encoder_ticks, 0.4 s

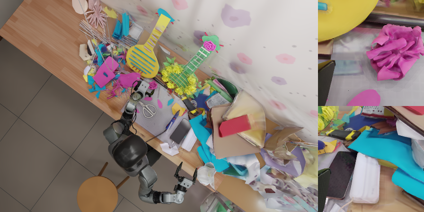R joints 19 -20 -63 -37 35 38 70, 175 -274 185, 88 40 -26, 40 -91 -6, 82. L joints -30 6 24 -30 10 85 -12, 318 238 50, 72 14 -68, 23 -97 4, 82. Camera 219 21 1373, 5 6 -100, 74 -67 0
2262,1822,1328,1632,2447,2479,2847,82,1709,2113,2316,1708,2156,3019,1915,82

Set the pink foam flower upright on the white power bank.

2262,1822,1328,1632,2447,2479,2847,82,1680,2091,2272,1711,2169,3025,1969,82
